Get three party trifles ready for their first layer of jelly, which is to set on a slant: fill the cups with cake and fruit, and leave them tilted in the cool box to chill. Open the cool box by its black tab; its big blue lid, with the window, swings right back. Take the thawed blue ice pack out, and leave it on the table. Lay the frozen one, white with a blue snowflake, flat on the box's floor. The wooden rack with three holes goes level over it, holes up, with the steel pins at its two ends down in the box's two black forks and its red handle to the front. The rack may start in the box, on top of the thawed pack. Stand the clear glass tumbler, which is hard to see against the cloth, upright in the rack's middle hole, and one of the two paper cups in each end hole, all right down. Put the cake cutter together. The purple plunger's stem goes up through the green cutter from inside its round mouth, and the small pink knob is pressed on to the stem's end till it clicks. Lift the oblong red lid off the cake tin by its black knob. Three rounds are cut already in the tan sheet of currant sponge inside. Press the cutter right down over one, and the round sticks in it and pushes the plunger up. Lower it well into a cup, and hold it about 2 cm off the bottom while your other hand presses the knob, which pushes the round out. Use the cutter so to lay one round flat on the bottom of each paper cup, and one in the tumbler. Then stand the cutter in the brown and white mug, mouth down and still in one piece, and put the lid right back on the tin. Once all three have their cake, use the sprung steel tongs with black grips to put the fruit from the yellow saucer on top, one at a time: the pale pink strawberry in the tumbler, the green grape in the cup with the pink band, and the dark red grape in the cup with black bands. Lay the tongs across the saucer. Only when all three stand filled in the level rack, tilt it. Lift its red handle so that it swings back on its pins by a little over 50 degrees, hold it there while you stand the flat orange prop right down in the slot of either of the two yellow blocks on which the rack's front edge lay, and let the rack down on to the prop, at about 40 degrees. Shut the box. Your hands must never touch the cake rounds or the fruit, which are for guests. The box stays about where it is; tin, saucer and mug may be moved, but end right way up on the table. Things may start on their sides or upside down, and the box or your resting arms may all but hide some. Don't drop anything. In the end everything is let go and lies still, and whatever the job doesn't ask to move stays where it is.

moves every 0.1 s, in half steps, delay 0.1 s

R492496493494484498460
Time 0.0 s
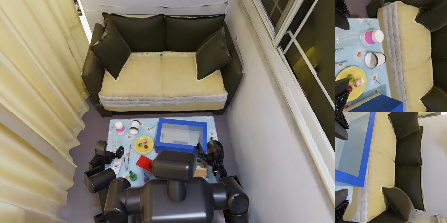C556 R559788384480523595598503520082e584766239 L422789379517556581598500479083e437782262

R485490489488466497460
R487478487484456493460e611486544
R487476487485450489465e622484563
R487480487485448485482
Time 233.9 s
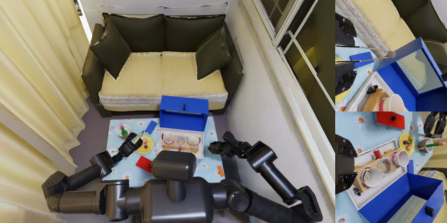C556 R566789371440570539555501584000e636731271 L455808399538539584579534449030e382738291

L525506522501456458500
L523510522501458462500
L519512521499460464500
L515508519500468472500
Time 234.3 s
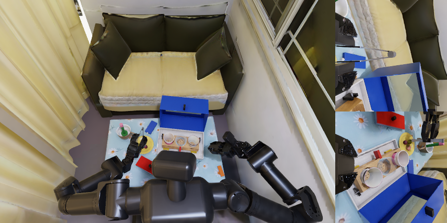C556 R566789371440570539555501584000e636731271 L459810403522531592595512473030e388750291

L511504515502476478500
L503500510501486488500
L500498506500496496500
L495494508
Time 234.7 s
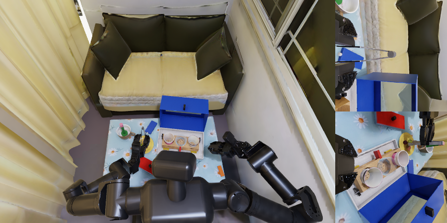C556 R566789371440570539555501584000e636731271 L462811405513530595599500486030e393759291

L496494506
L496494506
L496492506
L496492506
L495492508
L495492508
L496492506
L496492506
L496492506
L498492506
L498492506
L498494506
L498494506
L498494506
L498494506
L498494504
L500494504
hold
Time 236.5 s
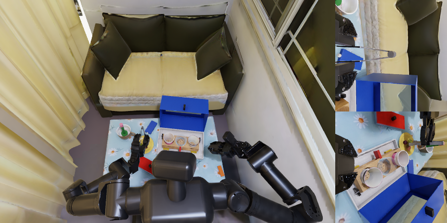C556 R566789371440570539555501584000e636731271 L461811405513530595599500486030e394759291

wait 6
L500498504504484500500
L499494508506470498500
L508498507504460496500
L506502506500454498500
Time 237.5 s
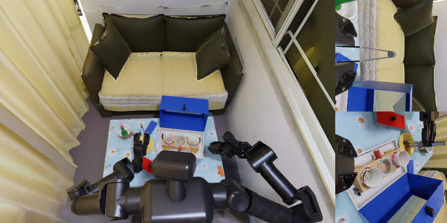C556 R566789371440570539555501584000e636731271 L460809407494526596600500506030e401766292

L510502507498456498500
L507498509498460498500e583556512
L503498508496470500500e568542507
L502502504496478500500
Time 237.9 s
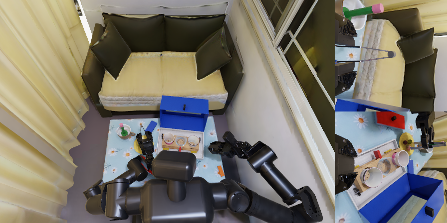C556 R566789371440570539555501584000e636731271 L461809409468528591594499533030e414776295

L498504500498488500500
hold
hold
hold
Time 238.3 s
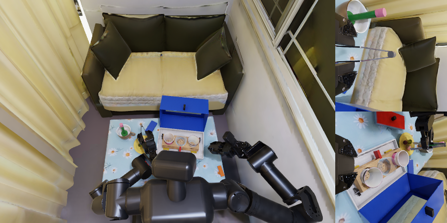C556 R566789371440570539555501584000e636731271 L461809409463529588592500538030e417777295

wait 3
L500504506500516500500
L499508514498534500500
L495512514498544502500
L495510516500546502500
L495518512500534500500
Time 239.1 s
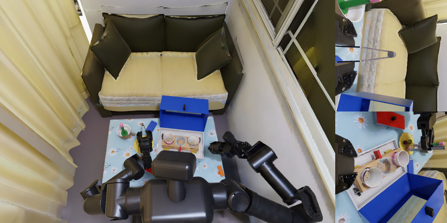C556 R566789371440570539555501584000e636731271 L462811412487529595599500514030e409772294

L493522508500524500500e477482488
L496528504498512500500
L492534499
L500534498
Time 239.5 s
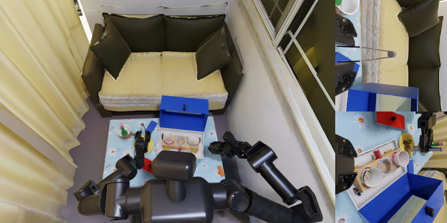C556 R566789371440570539555501584000e636731271 L461815414500529596600500500030e403769293

L504532496
L504522494500502500488
L504510494500502500488
L502506496500502500490
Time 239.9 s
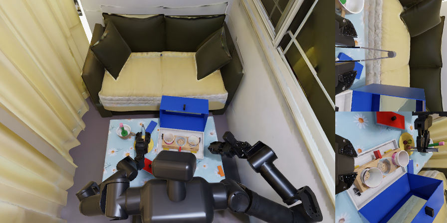C556 R566789371440570539555501584000e636731271 L461819414500529596600500500026e405770292

L502504496498500500494
L502504496498500500494
L502504496498500500494
L502504496500502500504
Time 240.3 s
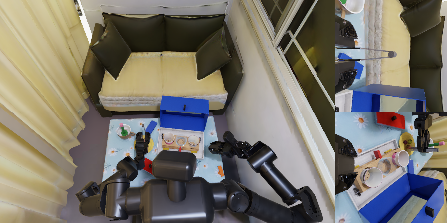C556 R566789371440570539555501584000e636731271 L461819414500529596600500500024e405770292

L502504496
L502504496
L502506496
L502504496
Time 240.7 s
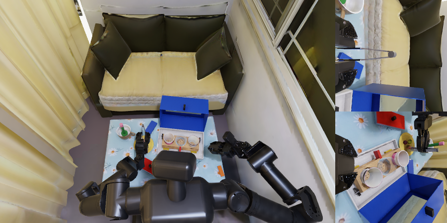C556 R566789371440570539555501584000e636731271 L461819413501529596600500499024e405770292

L502504496
L502504496
L502504496
L502504496
L502504496
L502504498
L500504498
L500504498
L500504498
L500504498
L502504498
L500504498
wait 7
L500476498
L500448498
L506414504
L509394513
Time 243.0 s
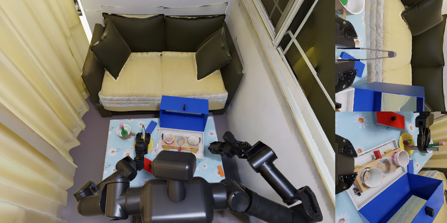C556 R566789371440570539555501584000e636731271 L462814411501532595600501498024e402768293

L539384511506506496500
L568382503504512496500
L590386500504516496500e514508523
L598390501506518494500e526518526
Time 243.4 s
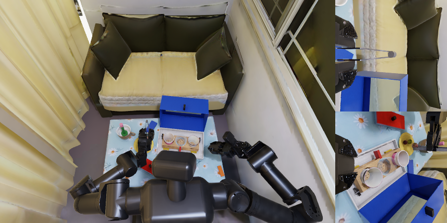C556 R566789371440570539555501584000e636731271 L474796410509533594600500491024e401766296

L608404498506520494500
L613412496508522497500
L623430493508524497500
L627448491508524497500e563532539
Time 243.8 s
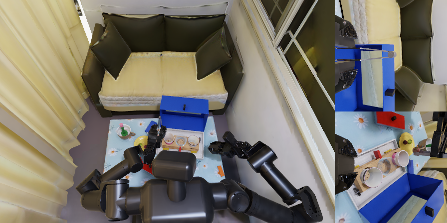C556 R566789371440570539555501584000e636731271 L497783407524531592597497476024e409770303

L627472491508524499500e568534529
L619488492508524499500
L597504495508520501500
L576510497508516501500
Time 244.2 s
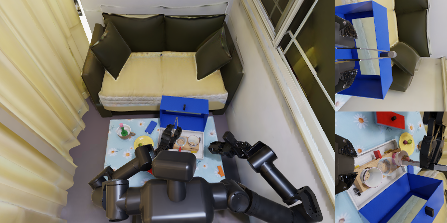C556 R566789371440570539555501584000e636731271 L518782404538528588592498461024e418774308

L554510500506510500500
L538504503506506500500e526512500
L518492505506502498500e516508497
L502490506
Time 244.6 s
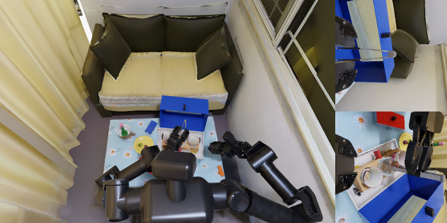C556 R566789371440570539555501584000e636731271 L529786403545526585588500453024e424776309

L495488510
L495488508
L495486508
L497486508
L497486508
L497486508
L497486508
L497486508
L498488506
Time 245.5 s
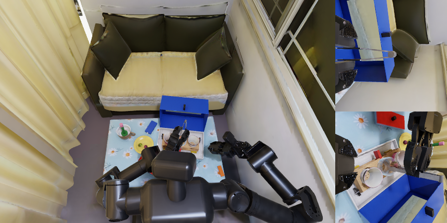C556 R566789371440570539555501584000e636731271 L529786403545525586589500454024e424777309

L498488506
L498492504
L498492502
L500494502
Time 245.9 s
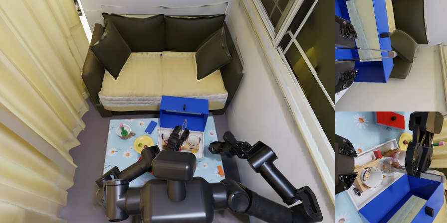C556 R566789371440570539555501584000e636731271 L529786403545525586589500454024e424777309

L500494502
L498494504
L498496504
L498496504
L498496502
L498496502
L498496502
L498496502
L498496502
L498496502
L498496502
hold
L500516500
L500536500
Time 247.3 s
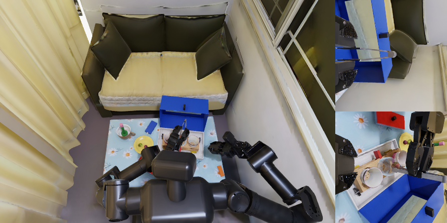C556 R566789371440570539555501584000e636731271 L529785404544523586589500454024e424777309

L500554496
L501556492
L501552492
L501554492
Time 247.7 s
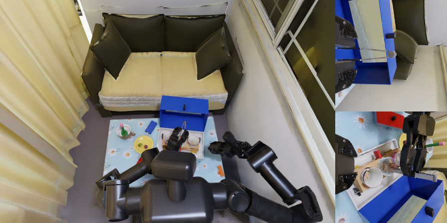C556 R566789371440570539555501584000e636731271 L528793404544523587589500454024e424778306

L501554492
L501552492
L503546492
L502542494e512510479
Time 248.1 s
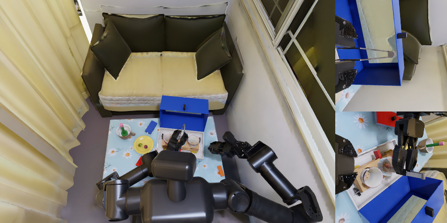C556 R566789371440570539555501584000e636731271 L528802404544524586589500454024e425779304

L502526494498502500514e509508483
L500514496
hold
L500504498500500500494
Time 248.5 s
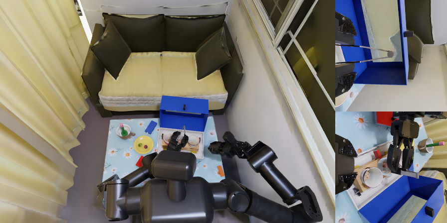C556 R566789371440570539555501584000e636731271 L528805403545524586589500454036e426780302

L500504498498500500491
L500506498498500502492
L500506498
hold
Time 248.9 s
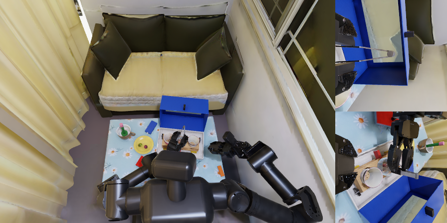C556 R566789371440570539555501584000e636731271 L528805403545525586589500454030e426780302

hold
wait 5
L502482498
L502460500
L502440504
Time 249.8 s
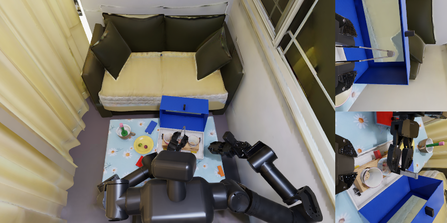C556 R566789371440570539555501584000e636731271 L529803402545526586588500453029e426779303

L499436508
L500438506
L500438506
L500448506e506502504
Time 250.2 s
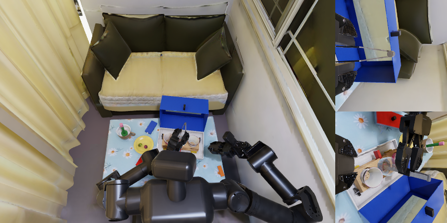C556 R566789371440570539555501584000e636731271 L529792403545526586589500454029e426779305

L500458506e508502501
L500478502
L498492502
hold
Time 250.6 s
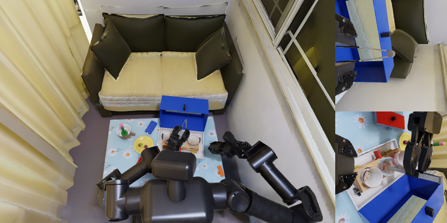C556 R566789371440570539555501584000e636731271 L529787403545525586589501454029e426778306

hold
L474488498496508498500
L450480496494514498500
L410472504494520498500
L392470500492528495500
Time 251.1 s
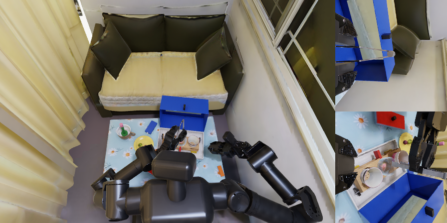C556 R566789371440570539555501584000e636731271 L522784401555528579583496444029e415773304

L371478505496526496500
L373492503496526496500e403428449
L378518497496524498500e428438447
L376526501498520498500
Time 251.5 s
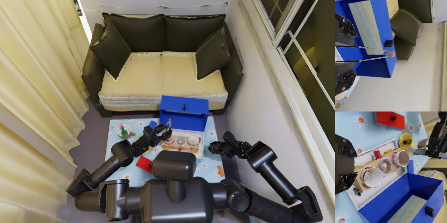C556 R566789371440570539555501584000e636731271 L501781401570527566570491429029e397760299

L382540500500520500500
L386548500502520500500
L386562498504522502500
L384572498504522504500
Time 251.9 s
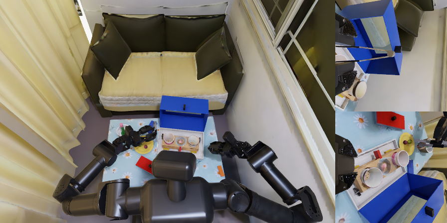C556 R566789371440570539555501584000e636731271 L477790399582525551555492417029e389752293

L392576500503520508500
L404576501505518508500e527536512
L426564503506516506500e533542516
L437556506504510504500
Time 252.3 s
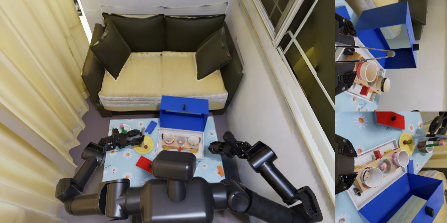C556 R566789371440570539555501584000e636731271 L458805398587529539542497409029e392755294

L455536507504508504500
L468528506504506504500
L486512503
L496504502
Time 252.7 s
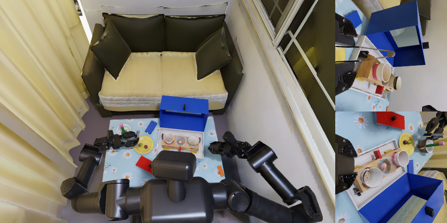C556 R566789371440570539555501584000e636731271 L451811398588530536538500407029e395759298

hold
hold
L519502509
L537506517
L539514515
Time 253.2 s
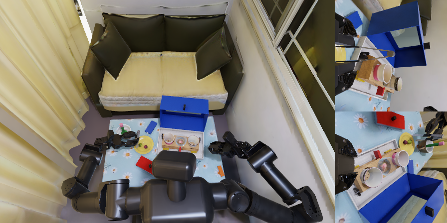C556 R566789371440570539555501584000e636731271 L453812399588530536538500408029e396760298

L529520510
L514530507
L504532502
L498532500
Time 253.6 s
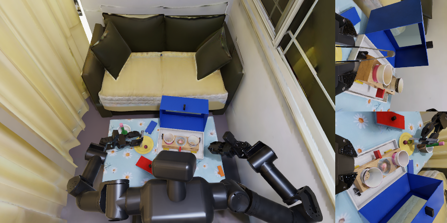C556 R566789371440570539555501584000e636731271 L458816401588530536538500407029e400763301

L500528500
L500516502498500500487
L500506500500500500487
L498500502500498502490
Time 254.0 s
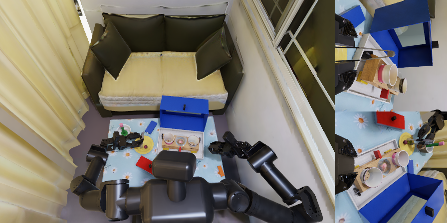C556 R566789371440570539555501584000e636731271 L458820401589530536538500407023e403765302

L498502500500498502494
L498502498500500500494
L500504498498500500494
L500502498498500500504
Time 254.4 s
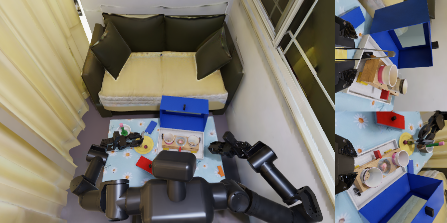C556 R566789371440570539555501584000e636731271 L458820401588530536538500408023e402765302

hold
hold
hold
L498474498
L498448498
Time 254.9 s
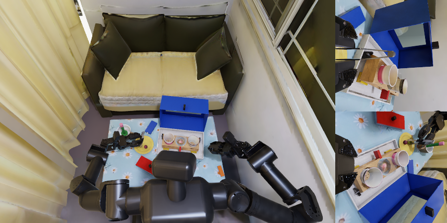C556 R566789371440570539555501584000e636731271 L458819401588531536538499408023e401764301

L500424502
L506418500
L534408500500498498500
L558404502500494496500
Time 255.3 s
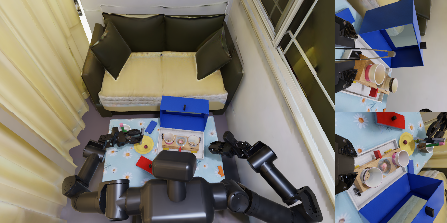C556 R566789371440570539555501584000e636731271 L460805402588531537539499408023e395759299

L584406500500494494500e491492485
L594414501500494494500e502504494
L608428502500492494500
L614440502500490496500
